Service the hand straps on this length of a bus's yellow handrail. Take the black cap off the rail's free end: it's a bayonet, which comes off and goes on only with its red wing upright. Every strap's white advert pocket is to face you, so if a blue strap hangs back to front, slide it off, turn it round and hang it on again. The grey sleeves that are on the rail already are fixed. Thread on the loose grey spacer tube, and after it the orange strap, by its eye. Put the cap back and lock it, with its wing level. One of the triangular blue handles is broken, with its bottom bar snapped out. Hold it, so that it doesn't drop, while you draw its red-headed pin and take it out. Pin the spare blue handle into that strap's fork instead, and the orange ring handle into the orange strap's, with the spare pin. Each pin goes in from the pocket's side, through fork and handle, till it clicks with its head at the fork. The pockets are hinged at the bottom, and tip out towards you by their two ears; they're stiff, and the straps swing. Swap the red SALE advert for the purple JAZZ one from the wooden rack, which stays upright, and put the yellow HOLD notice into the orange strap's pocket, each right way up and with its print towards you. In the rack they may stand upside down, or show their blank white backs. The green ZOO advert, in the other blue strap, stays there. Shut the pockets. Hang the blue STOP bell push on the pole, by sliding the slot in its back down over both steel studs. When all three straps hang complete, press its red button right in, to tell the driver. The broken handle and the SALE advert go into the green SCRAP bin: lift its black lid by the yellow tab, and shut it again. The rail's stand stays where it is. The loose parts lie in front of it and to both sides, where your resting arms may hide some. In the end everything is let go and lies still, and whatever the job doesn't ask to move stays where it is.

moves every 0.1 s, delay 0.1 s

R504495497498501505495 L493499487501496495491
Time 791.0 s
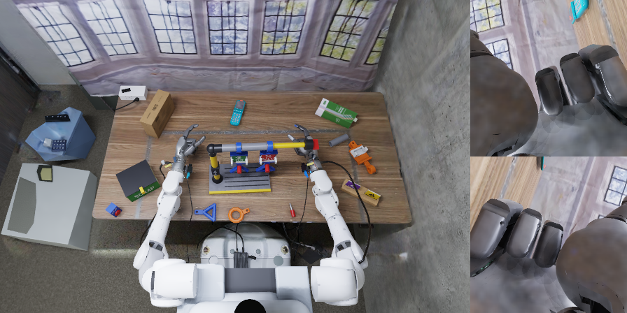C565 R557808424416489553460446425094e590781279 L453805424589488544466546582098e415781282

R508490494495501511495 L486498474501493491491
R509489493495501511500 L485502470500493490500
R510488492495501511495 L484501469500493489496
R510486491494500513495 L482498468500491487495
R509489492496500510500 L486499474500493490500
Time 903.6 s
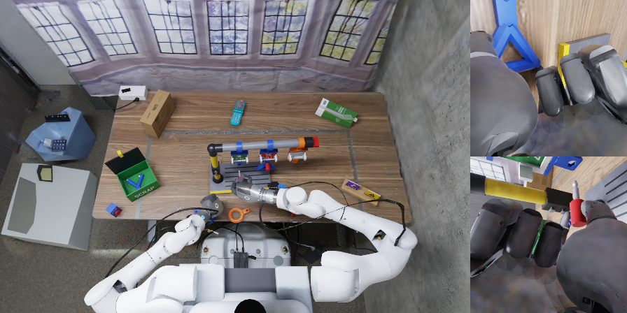C565 R497799364480552583596525507015e619750287 L460840344461587531561500579071e387760251

L499488500
L500476500
L501479502
L500490502
hold
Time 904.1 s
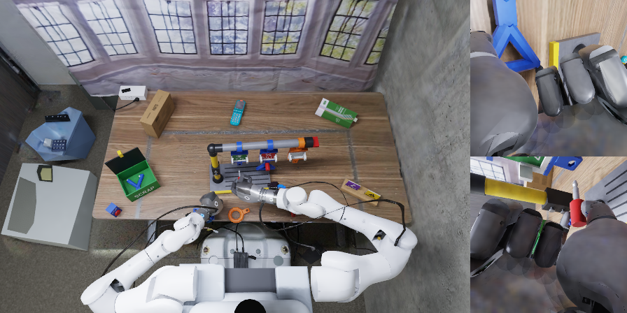C565 R497799364480552583596525507015e619750287 L460834345460586531561500579071e386758252

hold
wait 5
L504493507497498492490
L508486513495496485490
L504481521496496484490
L504481520496496483490
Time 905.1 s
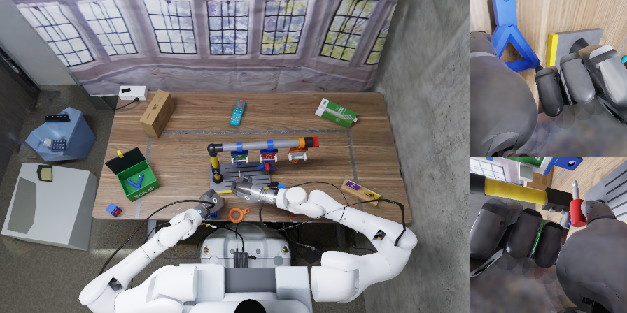C565 R497799364480552583596525507015e619750287 L464830347475594522558496581071e385757253

L503485516496496483490
L503488512496497483490
L503492506494497483490
L503494503493496484490
L503495500493496484490
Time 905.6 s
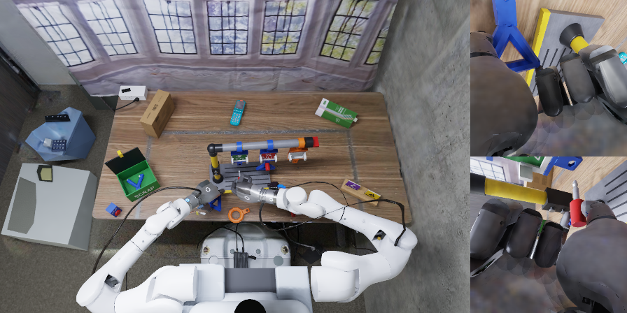C565 R497799364480552583596525507015e619750287 L468824351505599511550488586071e384756253

L505496497493496483490
L504496495492496483490
L504496494492495483490
L503495495492495484490
L504495493491495484490
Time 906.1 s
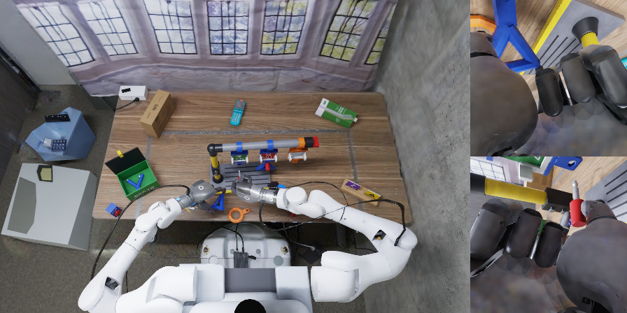C565 R497799364480552583596525507015e619750287 L471821348532595499541487590070e385757251

L503493494492495484490
L502493495492494484490
L501492496491493484490
L501492496491493484490
L500492497492493485490
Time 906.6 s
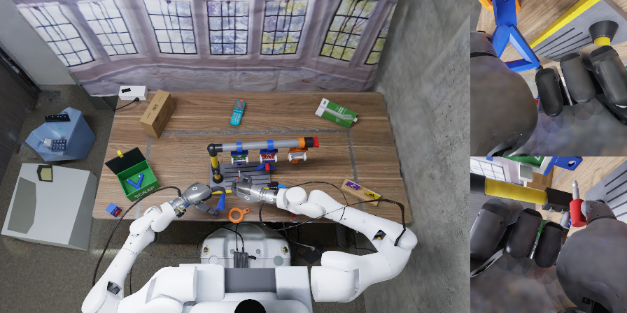C565 R497799364480552583596525507015e619750287 L473815345561578489527493596070e388760247

L499493498492493485490
L499493499491493484490
L499494500491492484490
L499496499490492485490e504503492
L500496499490492485490e504503492
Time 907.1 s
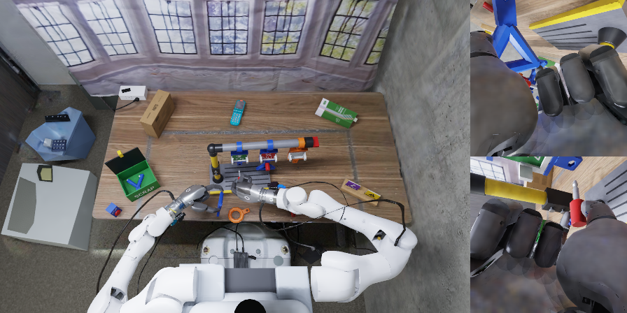C565 R497799364480552583596525507015e619750287 L472811346580559488514501599070e391763243

L500497500491492486490
L500497500490492486490
Re499504497 L500497500490491486490
Re499504496 L500498499490492486490
L502497498490492485490
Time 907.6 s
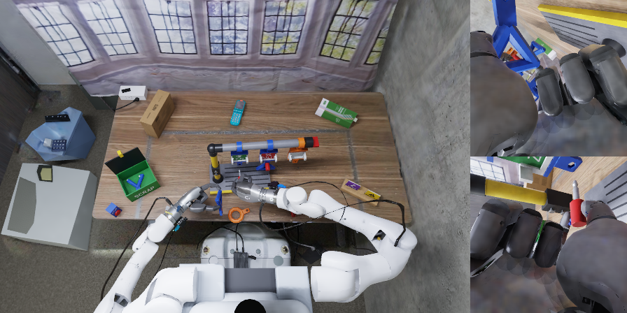C565 R497799364480551584597525507015e619750287 L472808346594534493502517599070e394765238

L502497499491492485490
L502497498491492485490
L501497498490492485490
L501497498490492485490
L501497498491492485490
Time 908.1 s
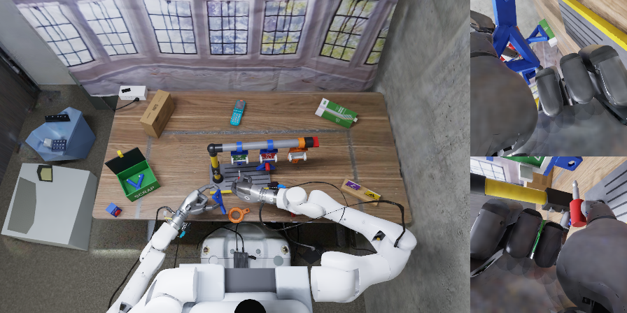C565 R497799364480551583596525507015e619751286 L471805347600505504494536593070e399768231

L501497498491493485490
L500497498490493484490
L500497498490493484490
L501497498491493485490
L500498499491493485490
